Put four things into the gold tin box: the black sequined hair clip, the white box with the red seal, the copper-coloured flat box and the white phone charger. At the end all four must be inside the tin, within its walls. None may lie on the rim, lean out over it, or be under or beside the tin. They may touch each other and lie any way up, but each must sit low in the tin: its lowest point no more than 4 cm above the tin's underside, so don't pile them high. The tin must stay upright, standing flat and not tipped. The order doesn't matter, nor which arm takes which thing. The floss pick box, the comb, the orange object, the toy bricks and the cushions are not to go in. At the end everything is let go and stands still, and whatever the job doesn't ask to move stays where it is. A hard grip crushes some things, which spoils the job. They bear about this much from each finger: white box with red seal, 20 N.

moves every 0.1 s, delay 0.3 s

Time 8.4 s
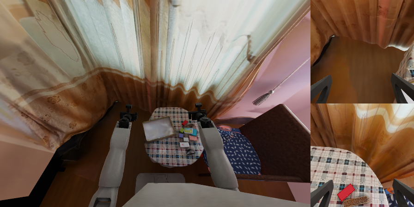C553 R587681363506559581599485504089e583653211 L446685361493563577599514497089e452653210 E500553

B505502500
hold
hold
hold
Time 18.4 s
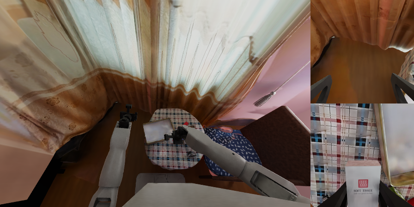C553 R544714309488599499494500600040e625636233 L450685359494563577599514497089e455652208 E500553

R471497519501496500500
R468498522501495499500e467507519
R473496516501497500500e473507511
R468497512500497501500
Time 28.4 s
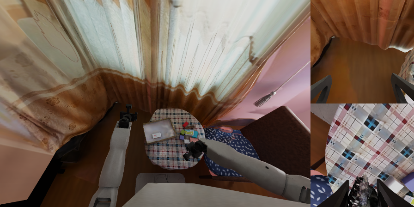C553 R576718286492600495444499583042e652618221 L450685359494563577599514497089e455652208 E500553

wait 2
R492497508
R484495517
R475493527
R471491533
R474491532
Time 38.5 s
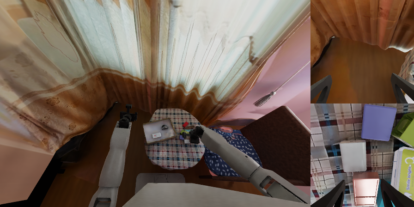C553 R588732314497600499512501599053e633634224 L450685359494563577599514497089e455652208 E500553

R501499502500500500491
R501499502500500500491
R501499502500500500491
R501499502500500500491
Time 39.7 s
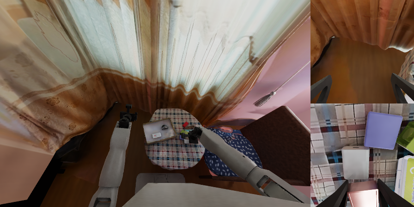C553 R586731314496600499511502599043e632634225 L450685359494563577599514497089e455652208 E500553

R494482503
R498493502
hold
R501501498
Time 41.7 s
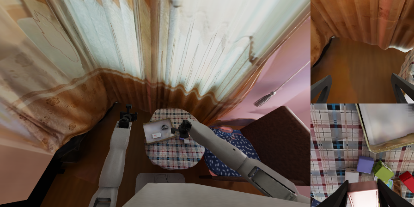C553 R562714321499600499501501600043e624636236 L450685359494563577599514497089e455652208 E500553

R462496514501496500500
R463496513501496500500
R461499512500496500500e467507513
R461503511500495500500e464508511
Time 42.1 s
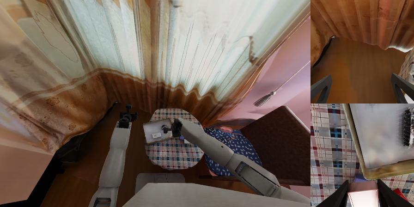C553 R547715323500600499495501600043e614639241 L450685359494563577599514497089e455652208 E500553

R460504509500495501500
R469515506500496501500
R480523507
R487527505501499500500
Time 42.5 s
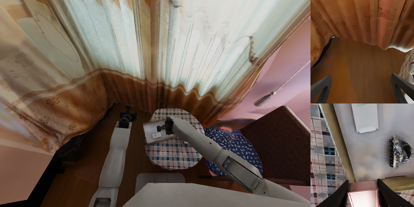C553 R533715327501600499490501599043e602641246 L450685359494563577599514497089e455652208 E500553

R491517502
R495514501
R497514501
R499515501
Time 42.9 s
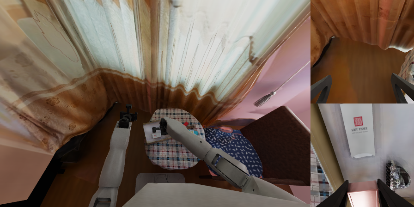C553 R525724328500600499487501599043e593643248 L450685359494563577599514497089e455652208 E500553

R497512500
R497509500
R497506500
R498505501
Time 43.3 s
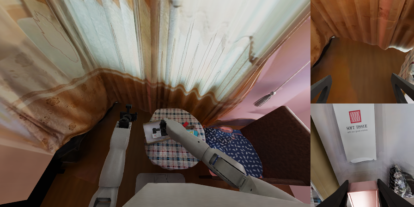C553 R526729329502600500486501599043e590643248 L450685359494563577599514497089e455652208 E500553

R497506501
R497507501
R498507500
R497504500500499501514
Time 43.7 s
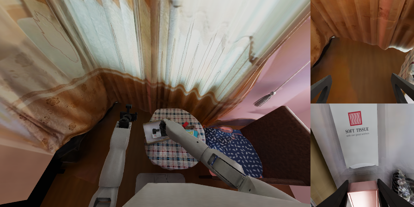C553 R526732329501600500486500599043e589644248 L450685359494563577599514497089e455652208 E500553

R498501501500499501513
R498500501500500501509
R498500501
R498500501
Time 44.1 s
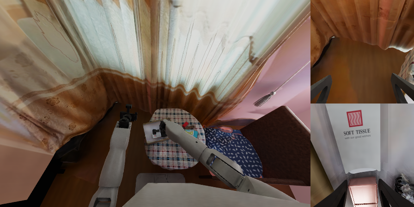C553 R526734329501600500485501599050e588644248 L450685359494563577599514497089e455652208 E500553

R498499501
hold
hold
hold
hold
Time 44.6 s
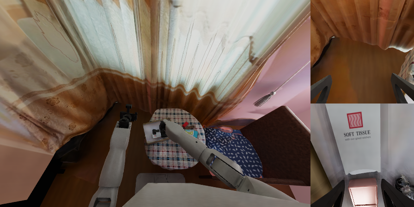C553 R525734329501600499485501599055e588644248 L450685359494563577599514497089e455652208 E500553

R499489500
R499477501
R502461500
R507452501501501500500
R523463498501503500500
R534476496501505500500
R540485490500506500500
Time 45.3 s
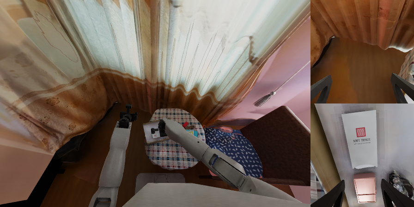C553 R522724327499600498485502599055e592643248 L450685359494563577599514497089e455652208 E500553

R528496487498503500500
R526502486498503500500
R529502487499504501500e517502477
R535501485500504502500e521502471
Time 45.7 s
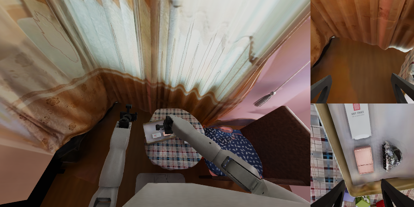C553 R534712328498600501491499600055e603642245 L450685359494563577599514497089e455652208 E500553

R529505486499503501500
R532506485499503500500
R532502486499504501500
R536500487500504501500
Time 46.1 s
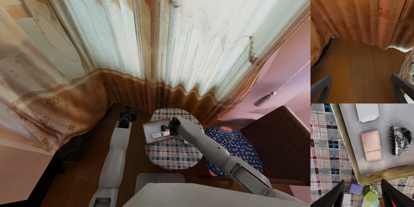C553 R544712324495600501497499600055e610642238 L450685359494563577599514497089e455652208 E500553

R529503490
R531504488499503500500
R532502487499504502500e516497477
R537501486500505502500e518496473
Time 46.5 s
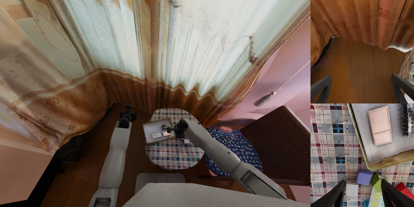C553 R555712320493600501501500600055e618641230 L450685359494563577599514497089e455652208 E500553

R527504485499503500500
R524508486499502500500
R520510489
R519509492500502501500
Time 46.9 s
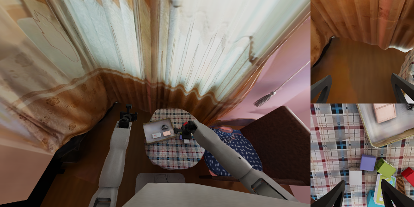C553 R568712317491600501507499600055e624639223 L450685359494563577599514497089e455652208 E500553

R518508492
R515506493499502500500
R509508496
R504509497
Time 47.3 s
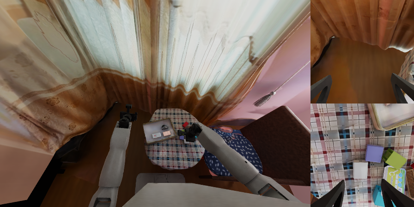C553 R574715314489599501509500600055e627638219 L450685359494563577599514497089e455652208 E500553

R503509498
R502509497
R502509498
R501509498
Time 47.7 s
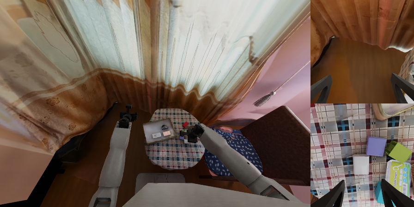C553 R578718313490599501511500599055e628638217 L450685359494563577599514497089e455652208 E500553

R500506498
R500504498
R500502498
R500501498
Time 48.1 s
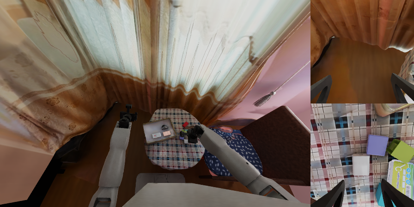C553 R579720313490599501511500599055e628638217 L450685359494563577599514497089e455652208 E500553

R499501498
R500501498
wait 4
R500511499
R500522498499499499500
R499532497
R498534499
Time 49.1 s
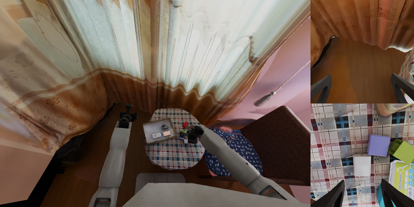C553 R579721313490599501511500599055e627638217 L450685359494563577599514497089e455652208 E500553

R499526502
R499517503
R500508503501500500495
R501501505501500500495
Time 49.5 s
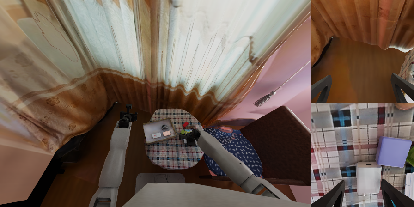C553 R579734310490600499510502599055e623641217 L450685359494563577599514497089e455652208 E500553

R500499503500499500491
R500499502500499500491
R500498503501500500491
R500499502500500500491
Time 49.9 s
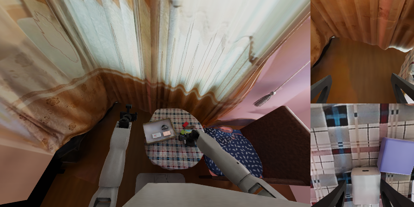C553 R579737310490600500510501599049e621642217 L450685359494563577599514497089e455652208 E500553

R500500500500500500491
R500500501500500500491
R500500500500500500495
R500500501500500500495
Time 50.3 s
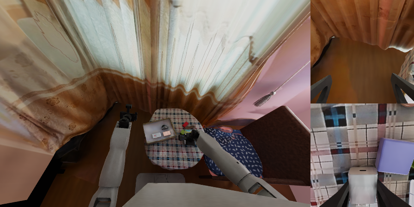C553 R579737311490600500510501599037e621642218 L450685359494563577599514497089e455652208 E500553

R503492499500500500495
R506484498500500500506
R503470498
R504461500
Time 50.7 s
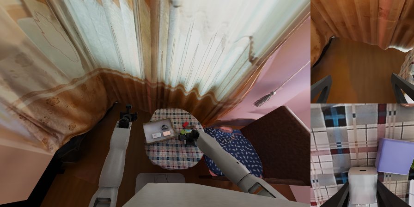C553 R579737311490599500510501600037e622641217 L450685359494563577599514497089e455652208 E500553

R497461503
R491465505
R493480503
R497492503
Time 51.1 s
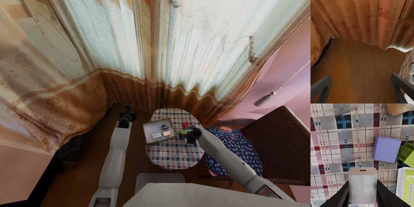C553 R578725311490599500510501600037e626639217 L450685359494563577599514497089e455652208 E500553

hold
hold
R502501498
R502500499
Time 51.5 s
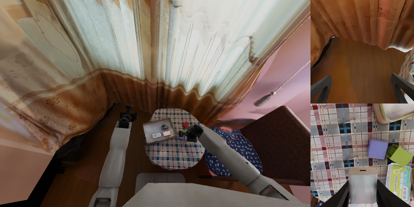C553 R576717313489599501509500600037e628638218 L450685359494563577599514497089e455652208 E500553

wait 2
R490498503500499500500
R480495508500497500500
R469492514500496500500
R464490519501495501500
R467490519502496501500
R468492518501496501500
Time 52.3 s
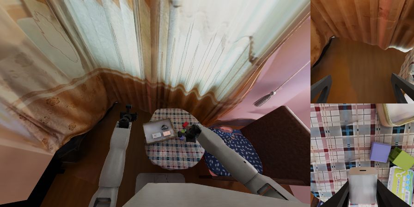C553 R573718313491600498507502600037e626639220 L450685359494563577599514497089e455652208 E500553

R467494516500496500500
R464494517501495500500
R462494519501495501500
R462495519501495501500
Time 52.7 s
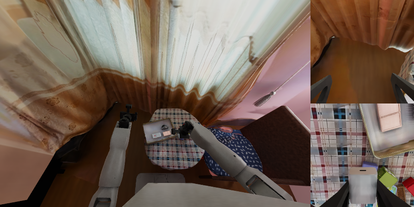C553 R560715318491600499501502600037e619641227 L450685359494563577599514497089e455652208 E500553

R464496519501495501500
R463497518501495501500
R463497518500495501500
R462497518500495501500
